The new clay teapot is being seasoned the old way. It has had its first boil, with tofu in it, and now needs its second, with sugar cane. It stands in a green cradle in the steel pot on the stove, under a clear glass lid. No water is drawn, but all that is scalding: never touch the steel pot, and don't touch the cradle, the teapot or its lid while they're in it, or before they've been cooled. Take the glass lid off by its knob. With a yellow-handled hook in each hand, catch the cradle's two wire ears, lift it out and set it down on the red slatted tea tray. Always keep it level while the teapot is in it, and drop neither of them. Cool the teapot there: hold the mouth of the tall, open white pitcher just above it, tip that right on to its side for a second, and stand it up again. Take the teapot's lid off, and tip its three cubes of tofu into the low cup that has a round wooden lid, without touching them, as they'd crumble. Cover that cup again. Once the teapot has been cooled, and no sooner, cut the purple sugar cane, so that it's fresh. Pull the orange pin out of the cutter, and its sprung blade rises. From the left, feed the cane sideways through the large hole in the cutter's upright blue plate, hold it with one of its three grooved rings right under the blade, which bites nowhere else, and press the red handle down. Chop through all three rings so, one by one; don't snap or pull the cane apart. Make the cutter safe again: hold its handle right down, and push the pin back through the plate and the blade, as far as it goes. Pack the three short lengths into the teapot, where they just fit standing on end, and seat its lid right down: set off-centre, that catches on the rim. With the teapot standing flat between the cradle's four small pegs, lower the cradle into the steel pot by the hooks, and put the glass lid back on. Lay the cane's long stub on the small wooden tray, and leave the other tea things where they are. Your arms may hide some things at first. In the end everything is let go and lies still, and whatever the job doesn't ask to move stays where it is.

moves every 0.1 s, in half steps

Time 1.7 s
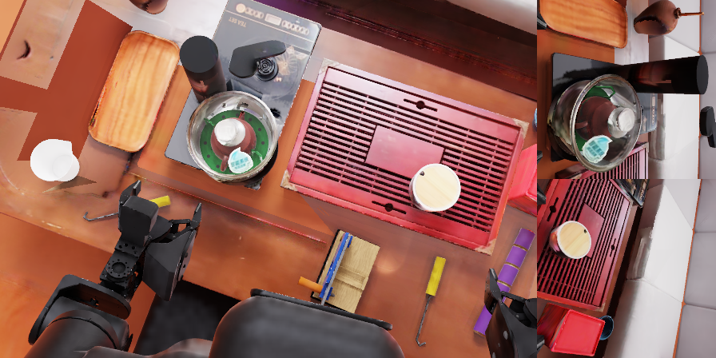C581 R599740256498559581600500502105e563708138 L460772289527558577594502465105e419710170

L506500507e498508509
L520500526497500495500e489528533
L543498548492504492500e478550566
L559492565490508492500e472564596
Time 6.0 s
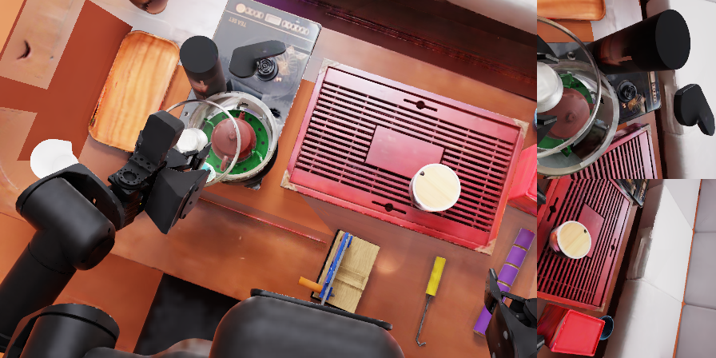C581 R599740256498559581600500502105e563708138 L469768310539571559584500445051e400721213

L453498484
L451498492502496500490
L438498496502494500490
L423502497500492502490
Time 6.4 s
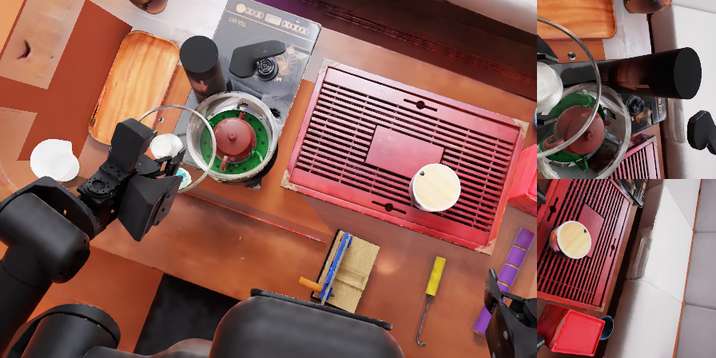C581 R599740256498559581600500502105e563708138 L456768307537571560585500447051e395714205

L426504508500490500490
L428506518500488500490
L429508522500488502490
L435508531500486500490
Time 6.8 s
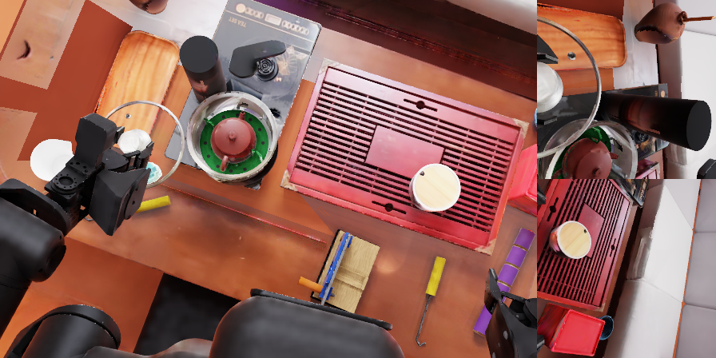C581 R599740256498559581600500502105e563708138 L442770310532571562589500454051e393712202

L437510539502484500490
L440508544502484500490
L462504531502488500490
L463504535502488500490
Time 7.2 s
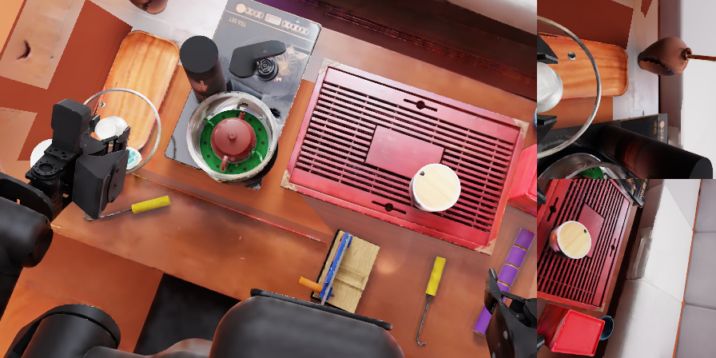C581 R599740256498559581600500502105e563708138 L432772317526571565593500463051e394713204

L454508541502486500490
L443510548502482500490
L461504535502488500490
L461504535500488500490
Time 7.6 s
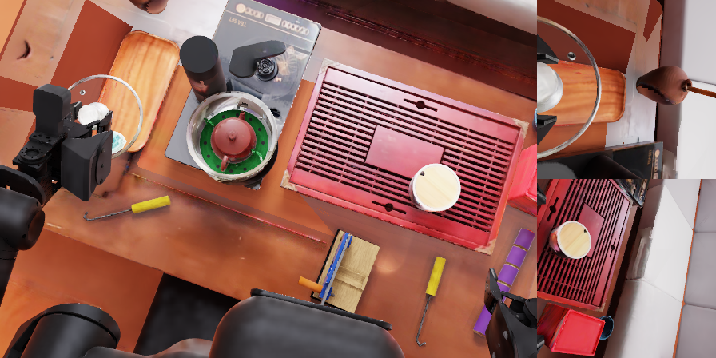C581 R599740256498559581600500502105e563708138 L422775324519571568596500473051e395716208

L452506543500484500490
L443508550502482500490
L464506533502490498490
L464506533502490500490
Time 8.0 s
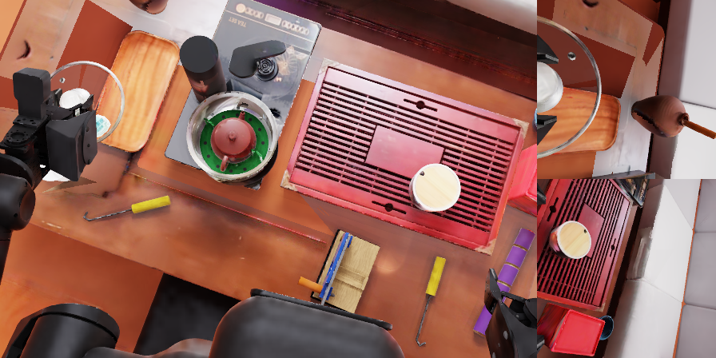C581 R599740256498559581600500502105e563708138 L414776331513571569598500482051e397718213

L452508541502486500490
L441508550502482500490
L461504535500488500490
L465506535500488500490
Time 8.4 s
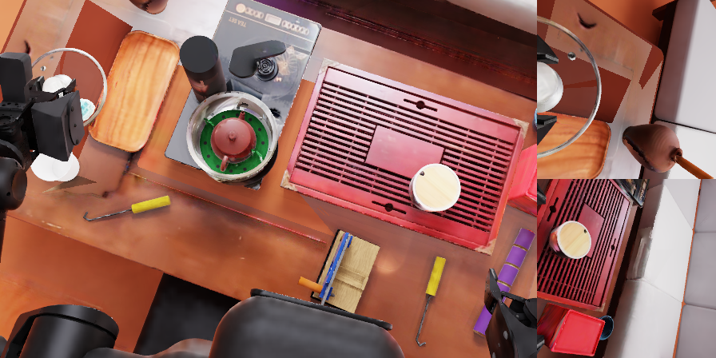C581 R599740256498559581600500502105e563708138 L404779339506571570600500492051e398720221

L454512541502486500490
L450514542502486502490
L455526537500488500490
L457538538500488500490
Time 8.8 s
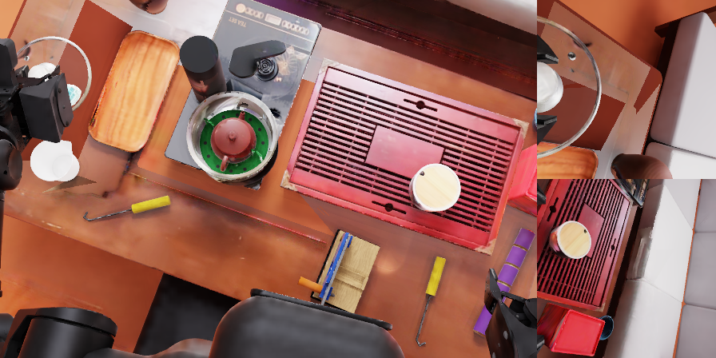C581 R599740256498559581600500502105e563708138 L394784347499571570600500502051e400721228

L473526525500492500490
L487536513
L487552515502498500490
L488548509
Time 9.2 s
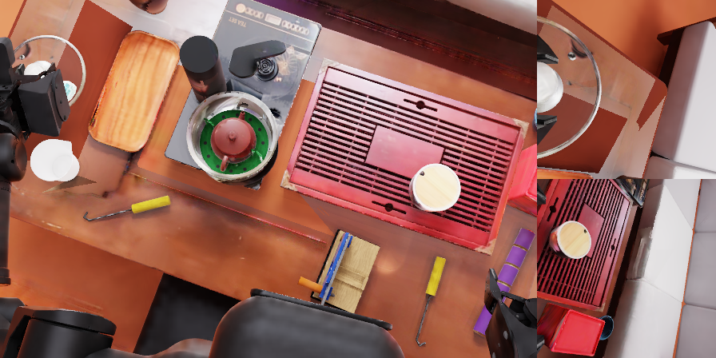C581 R599740256498559581600500502105e563708138 L390793350496571570600500505051e402722233

L495542505
L494536510
L497540505
L499532504
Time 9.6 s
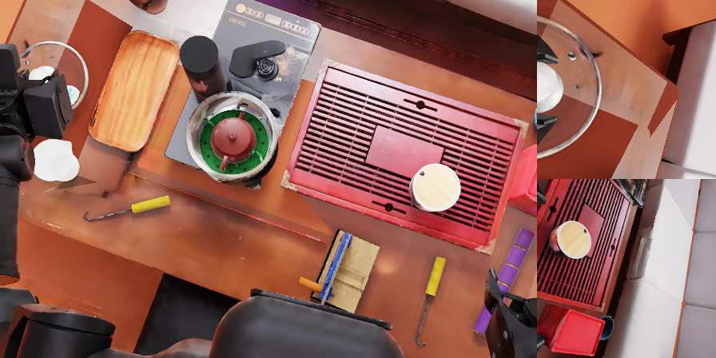C581 R599740256498559581600500502105e563708138 L388801350496571570600500505051e405724236

L499522504
L499516504
L499508504
L501506506
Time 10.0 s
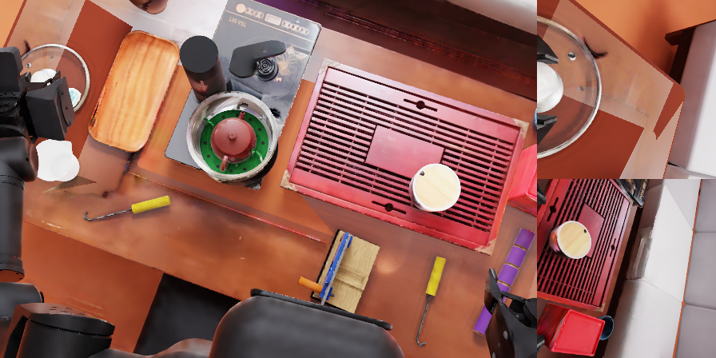C581 R599740256498559581600500502105e563708138 L388804351496571570600500505051e406724238

L501508506
L503510503
L501510504
L501508504
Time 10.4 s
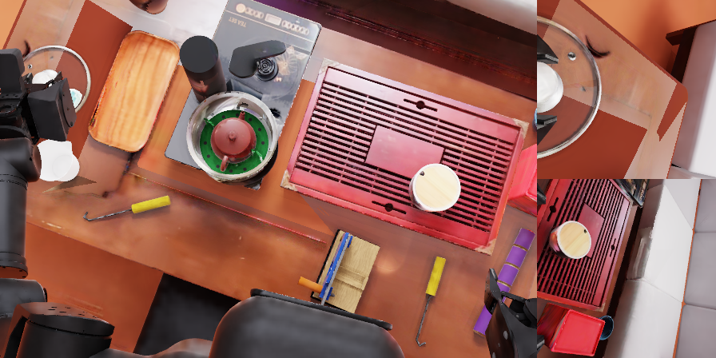C581 R599740256498559581600500502105e563708138 L388807351496571570600500505051e407724239

L501504504
L503500503
L503498503
L503498503
L501498504
L501498504
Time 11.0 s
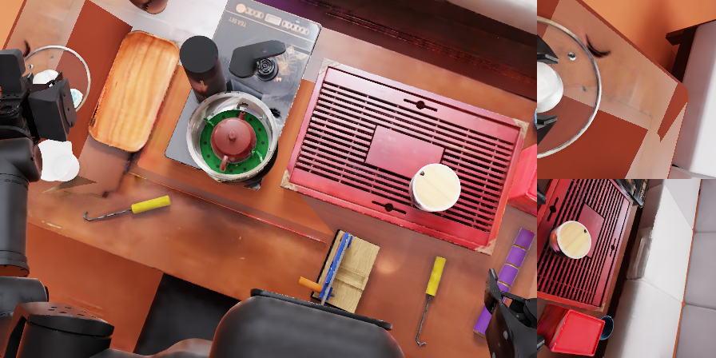C581 R599740256498559581600500502105e563708138 L388808351496571570600500505051e408724240

hold
hold
hold
L500498502500500500515
L500500502500500500515
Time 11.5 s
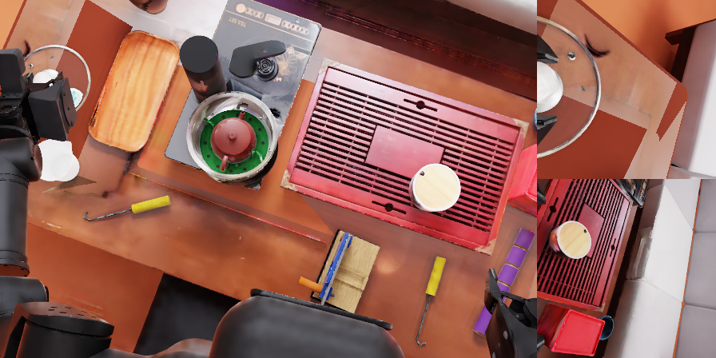C581 R599740256498559581600500502105e563708138 L388807351496571570600500505056e408724240

L500500500500500500513
L502502498500500500505
L499502496
L499502496
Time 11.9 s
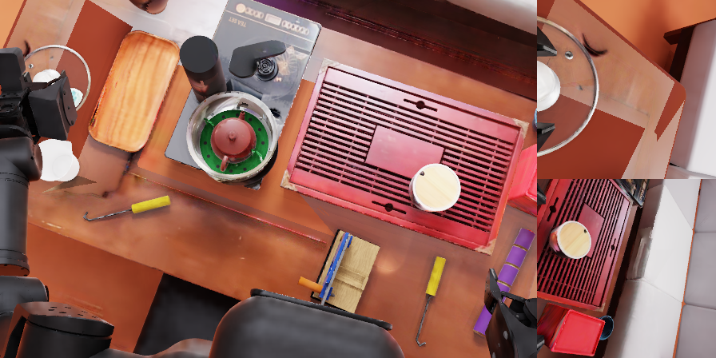C581 R599740256498559581600500502105e563708138 L388807352496571571600500505065e407724240

hold
L500472500
L500442500
L495450505
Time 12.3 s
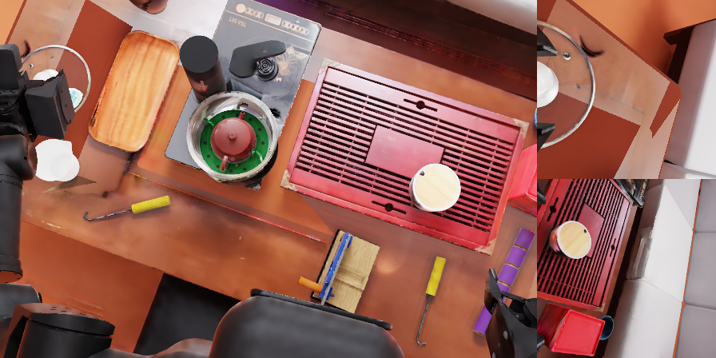C581 R599740256498559581600500502105e563708138 L388801352496571570600500505065e405724237

L497480503
L499502496
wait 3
R500502502e502502502
R498508509501502504500e507504505
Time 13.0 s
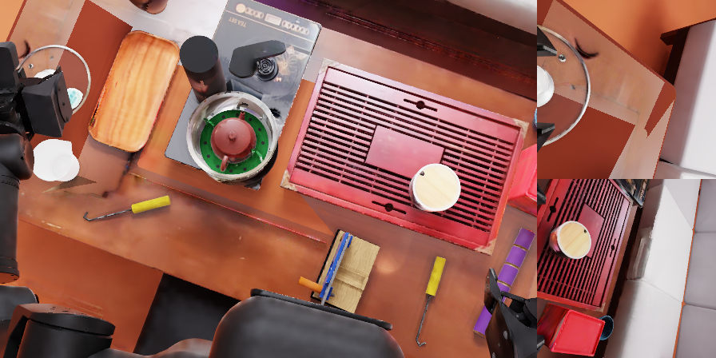C581 R599740256498559581600500502105e563708138 L388800352496571571600500505065e405723237

R496518517502506508500e514508507
R493528524501508512500e519514512
R488538529499508515500e526518517
R485546534498510517500e531520522
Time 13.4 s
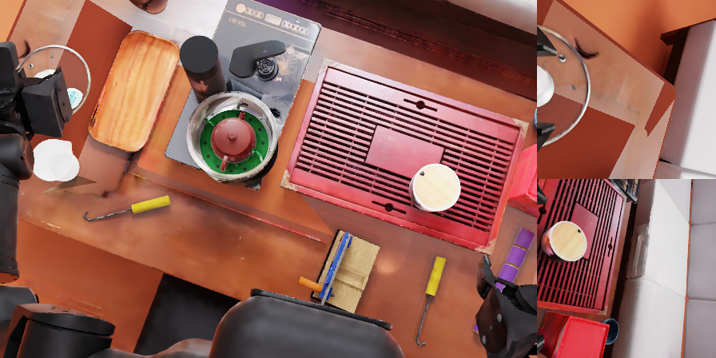C581 R598746261499559581599509495105e567710140 L388800351496571571600500505065e405723237

R479558533494510520500e536522525
R472566533490510521500e540522530
R468574530486510520500e542522532
R462582523482510518500e545520535
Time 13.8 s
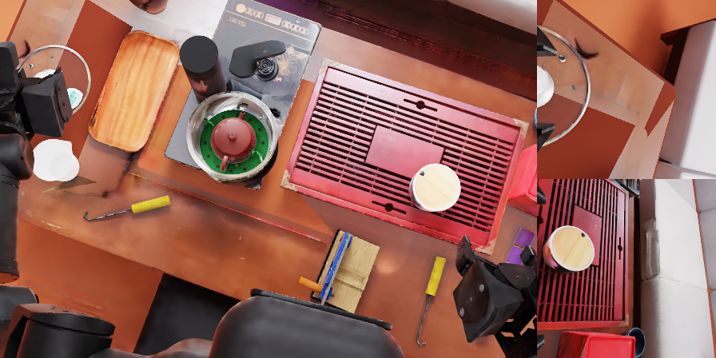C581 R593760267498565576596522485105e575714146 L388800352496571571600500505065e405723237

R458588513475508518500e545518537
R455590502471506515500e548518541
R459588491467504509500e546514541
R460588478465502508500e546510539
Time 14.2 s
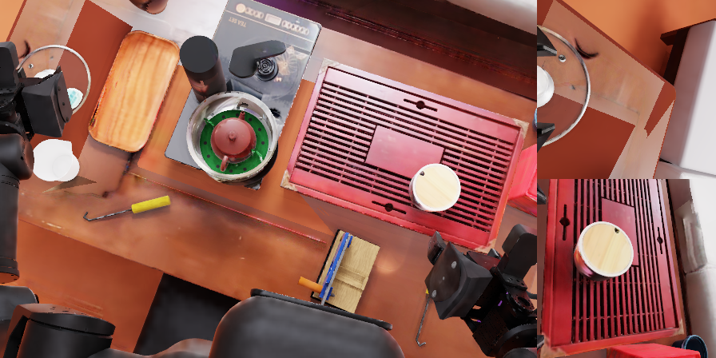C581 R585778266495580560593526473105e584717153 L388800352496571571600500505065e405723237

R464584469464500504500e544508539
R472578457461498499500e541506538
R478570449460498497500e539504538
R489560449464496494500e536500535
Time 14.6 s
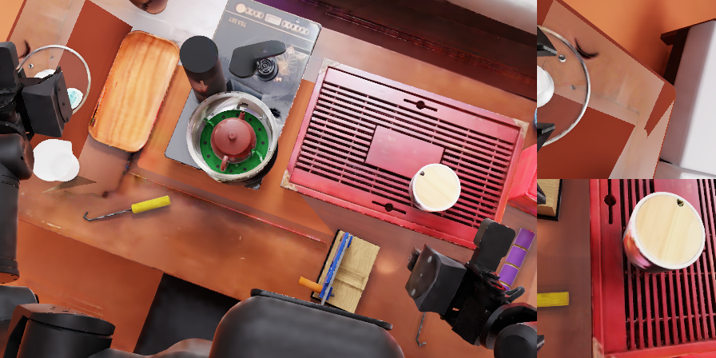C581 R581792258496592539593518467105e592718160 L388800352496571571600500505065e405723237

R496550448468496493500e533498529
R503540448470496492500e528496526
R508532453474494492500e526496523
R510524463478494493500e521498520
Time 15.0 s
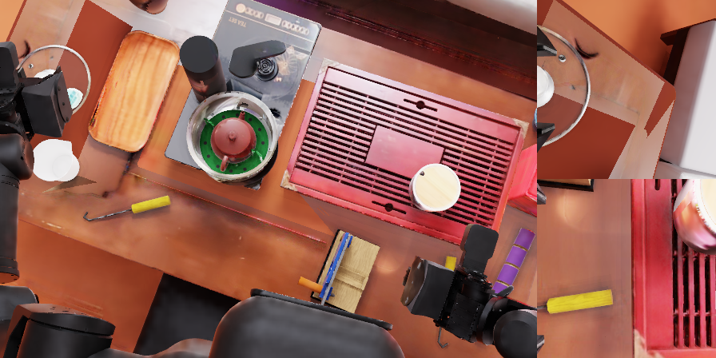C581 R581801246501599515595504468105e598718165 L388800352496571571600500505065e405723237

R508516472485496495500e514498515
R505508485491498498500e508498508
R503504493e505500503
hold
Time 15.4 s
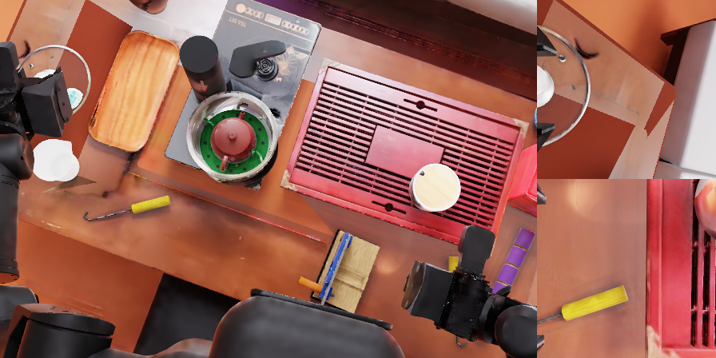C581 R582802243503599510595501469105e599717167 L388800352496571571600500505065e405723237

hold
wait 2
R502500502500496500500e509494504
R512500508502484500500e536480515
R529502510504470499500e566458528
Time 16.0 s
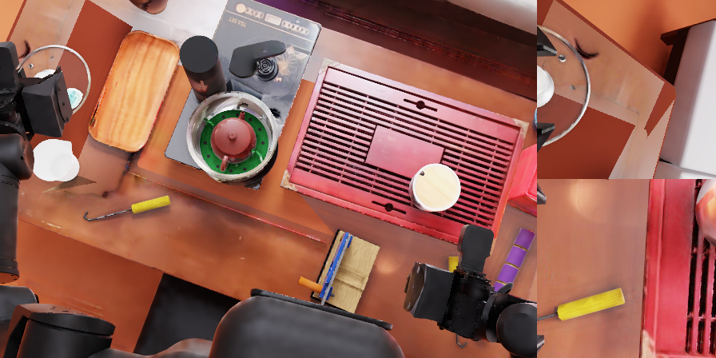C581 R583803244501599511597502476105e604714169 L388800352496571571600500505065e405723237

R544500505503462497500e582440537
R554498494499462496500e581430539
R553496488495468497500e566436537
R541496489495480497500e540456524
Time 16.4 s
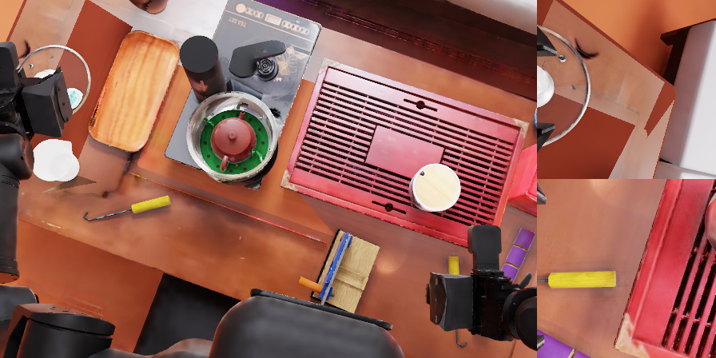C581 R593802243499599511600501500105e618703176 L388800352496571571600500505065e405723237

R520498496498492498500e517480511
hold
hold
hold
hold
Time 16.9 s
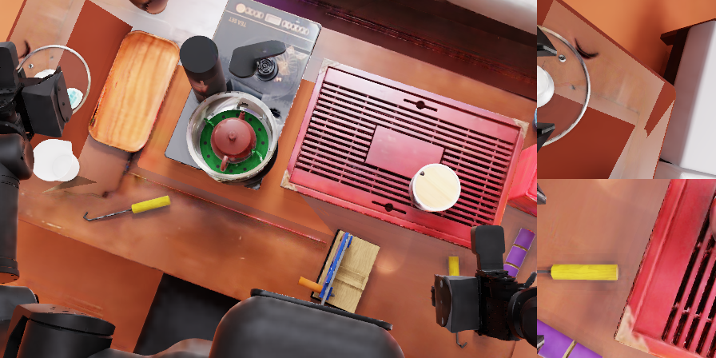C581 R594802243499600510600500502105e619701177 L388800352496571571600500505065e405723237

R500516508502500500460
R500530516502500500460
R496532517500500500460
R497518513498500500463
